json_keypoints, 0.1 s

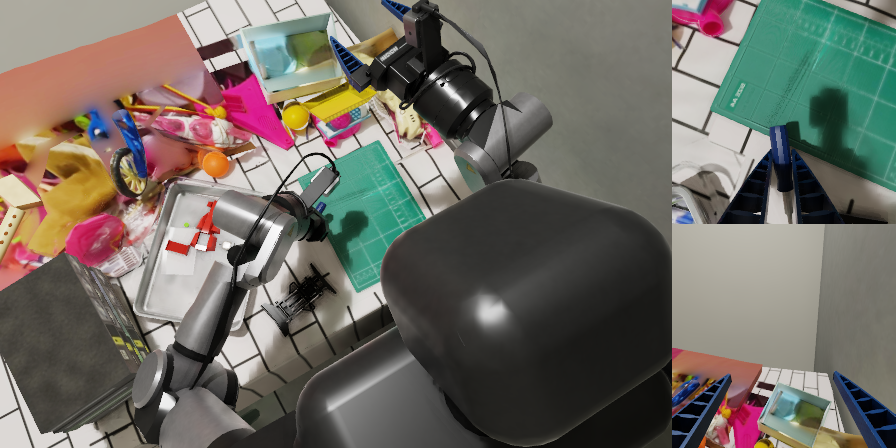R 502 -176 409, 97 21 -9, 21 -98 -1, 101. L 369 -5 63, 16 -42 -89, -93 -36 0, 18. Camera 97 95 1004, 24 -13 -96, -49 -87 0
{"right": {"points": [385.0, -201.0, 419.6, 489.5, -117.1, 409.3, 514.4, -235.5, 408.7]}, "left": {"points": [349.5, 45.4, 170.1, 351.4, -11.9, 62.9, 386.8, 1.9, 63.0]}}

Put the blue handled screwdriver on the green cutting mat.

{"right": {"points": [384.9, -200.9, 419.5, 489.4, -117.0, 409.2, 514.3, -235.4, 408.5]}, "left": {"points": [357.0, 11.0, 169.1, 368.8, -42.6, 62.0, 387.2, -34.9, 62.0]}}
